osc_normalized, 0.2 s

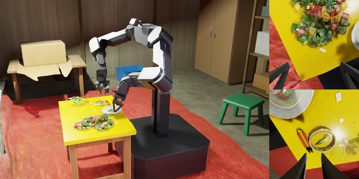R 406 -142 94, -3 -5 -100, 95 -32 -1, 27. L 408 214 130, 30 -14 -94, -43 -90 0, 99. Base. Camera 835 1691 807, -33 -88 -34, -94 35 0

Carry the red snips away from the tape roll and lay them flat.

[-0.099, 0.034, 0.043, 0.023, -0.005, 0.214, 0.45, 0.000, 0.000, 0.000, 0.000, 0.000, 0.000, -1.00, 0.000, 0.000, 0.000]
